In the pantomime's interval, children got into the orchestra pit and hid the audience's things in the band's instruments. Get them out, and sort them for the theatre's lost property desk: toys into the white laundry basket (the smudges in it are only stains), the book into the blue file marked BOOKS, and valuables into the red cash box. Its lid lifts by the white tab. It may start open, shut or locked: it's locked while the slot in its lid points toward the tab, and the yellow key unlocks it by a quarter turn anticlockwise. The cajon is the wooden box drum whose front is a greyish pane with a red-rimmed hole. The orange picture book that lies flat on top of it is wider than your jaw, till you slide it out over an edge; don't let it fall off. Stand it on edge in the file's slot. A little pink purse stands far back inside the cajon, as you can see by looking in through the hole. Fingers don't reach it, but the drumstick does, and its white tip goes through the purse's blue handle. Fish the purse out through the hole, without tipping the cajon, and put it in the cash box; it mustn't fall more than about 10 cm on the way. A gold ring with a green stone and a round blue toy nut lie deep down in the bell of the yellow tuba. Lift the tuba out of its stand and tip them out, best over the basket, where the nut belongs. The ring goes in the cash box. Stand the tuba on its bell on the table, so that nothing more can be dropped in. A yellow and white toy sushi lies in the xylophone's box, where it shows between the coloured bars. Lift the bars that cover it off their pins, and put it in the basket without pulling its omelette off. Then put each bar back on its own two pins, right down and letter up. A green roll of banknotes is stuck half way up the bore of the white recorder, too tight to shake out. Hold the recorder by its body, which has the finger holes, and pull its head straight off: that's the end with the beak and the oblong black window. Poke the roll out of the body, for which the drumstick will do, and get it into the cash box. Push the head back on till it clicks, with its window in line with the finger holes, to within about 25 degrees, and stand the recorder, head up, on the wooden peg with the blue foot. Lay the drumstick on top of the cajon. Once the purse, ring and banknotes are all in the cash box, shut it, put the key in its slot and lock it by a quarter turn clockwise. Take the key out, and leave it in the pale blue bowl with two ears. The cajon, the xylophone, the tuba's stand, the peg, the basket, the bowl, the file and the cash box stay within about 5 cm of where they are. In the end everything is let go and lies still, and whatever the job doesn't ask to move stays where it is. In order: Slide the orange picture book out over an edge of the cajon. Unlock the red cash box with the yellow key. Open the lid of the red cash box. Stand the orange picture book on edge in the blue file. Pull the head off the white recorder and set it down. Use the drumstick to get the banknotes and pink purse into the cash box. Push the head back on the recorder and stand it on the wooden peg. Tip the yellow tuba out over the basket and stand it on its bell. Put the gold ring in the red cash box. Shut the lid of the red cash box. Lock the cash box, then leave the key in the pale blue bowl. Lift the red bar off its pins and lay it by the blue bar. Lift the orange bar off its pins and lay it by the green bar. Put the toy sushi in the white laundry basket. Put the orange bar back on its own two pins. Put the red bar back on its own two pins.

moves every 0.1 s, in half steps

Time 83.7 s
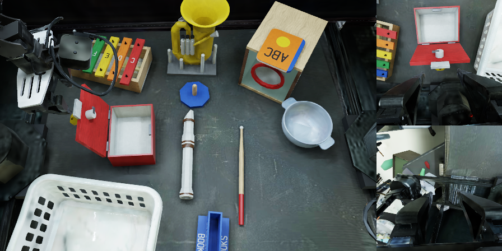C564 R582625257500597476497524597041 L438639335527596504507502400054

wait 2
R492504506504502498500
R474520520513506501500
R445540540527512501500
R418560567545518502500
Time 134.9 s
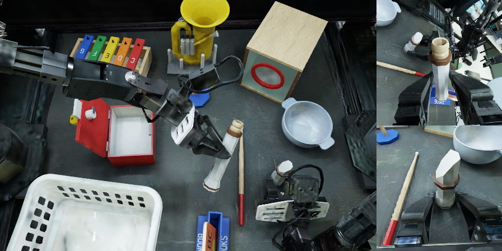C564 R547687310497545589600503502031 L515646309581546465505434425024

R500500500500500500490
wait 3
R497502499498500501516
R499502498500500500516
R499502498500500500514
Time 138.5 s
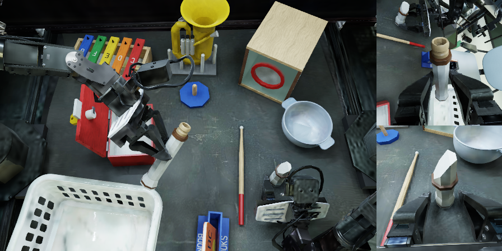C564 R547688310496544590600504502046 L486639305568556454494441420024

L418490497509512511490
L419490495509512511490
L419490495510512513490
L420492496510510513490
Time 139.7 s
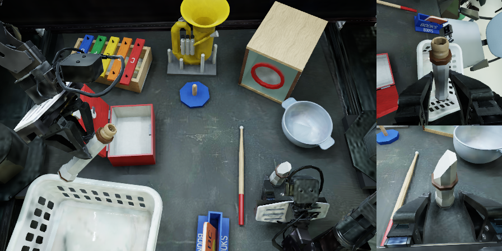C564 R547688310496544590600504502046 L456627302552571453489451414024

L506482499
L508496499
L508498499
L508498499
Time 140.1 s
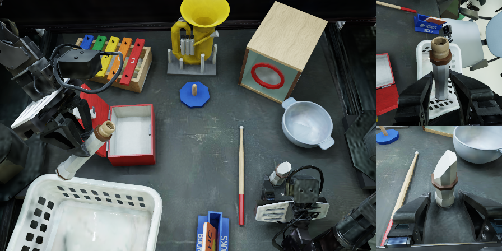C564 R547688310496544590600504502046 L456626302552571453489451414024

L508498499
L508500499
L506500499
hold
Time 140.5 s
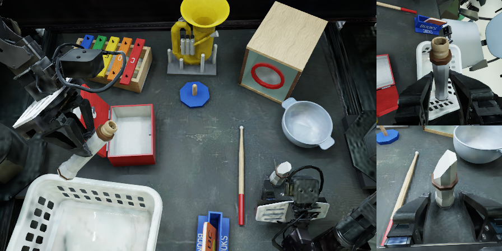C564 R547688310496544590600504502046 L457626302552571453489451414024

hold
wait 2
R495490485496500502500
R490482472494500505500
R493476464495500504500
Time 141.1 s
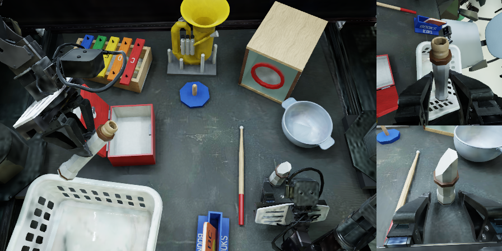C564 R546687308496545589600504502046 L457626302552571453489450414024

R496474462
R497474464
R499478472
R491472471498500501500
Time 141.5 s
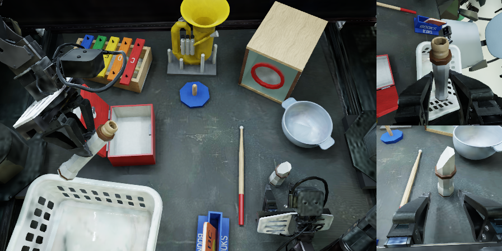C564 R546684303496545589600504502046 L457626302552571453489450414024

R486466469499500498500
R464452468499500498484
R445442470500500500484
R457456482499502503491
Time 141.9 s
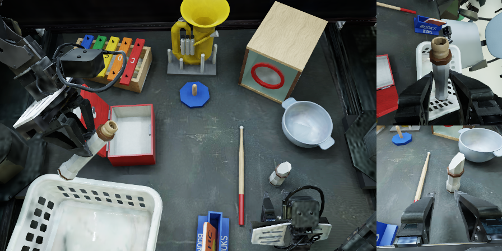C564 R541677297496544590600502503031 L457626302552571453489450414024

R476476495
R488490503
R493494503
R494494505
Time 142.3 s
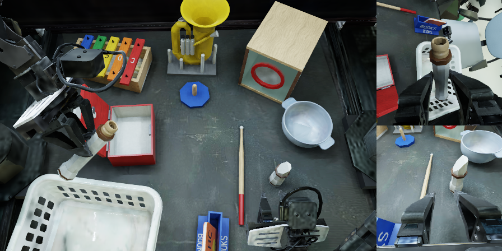C564 R539676296496544590600503503030 L457626302552571453489450414024

R494494505
R495496502
R496496502
hold
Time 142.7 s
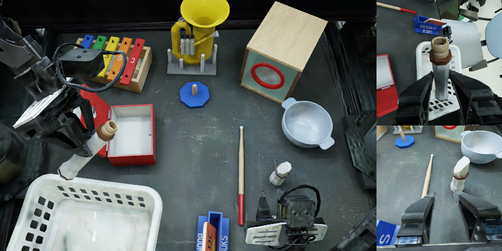C564 R539675297497544589600503502030 L457626302552571453489450414024

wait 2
R492502497493496499500
R470512492476488495500
R444522481456478494500
R427522473444472497500
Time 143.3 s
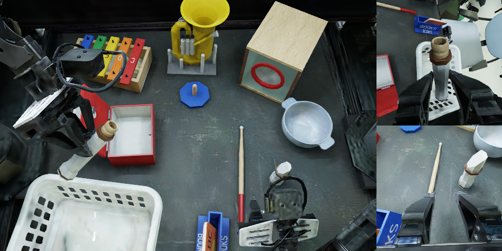C564 R532678294490559580599501511030 L457626302552571453489450414024

R425512470446470502500
R446506476462476504500
R475504487481488502500
R495504494493496499500
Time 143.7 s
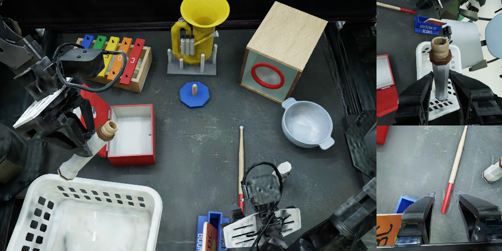C564 R523679291481574565597505522030 L457626302552571453489450414024

R504502498
R504502498
hold
hold
R504508500
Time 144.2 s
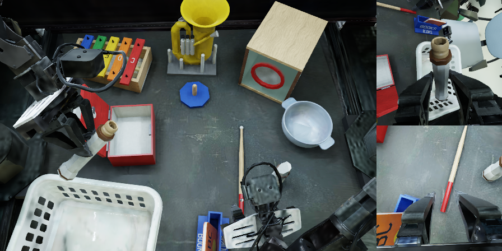C564 R523679291481574564597505523030 L457626302552571453489450414024

R506516504
R507522506501500497500
R510524507
R508524508505500496500
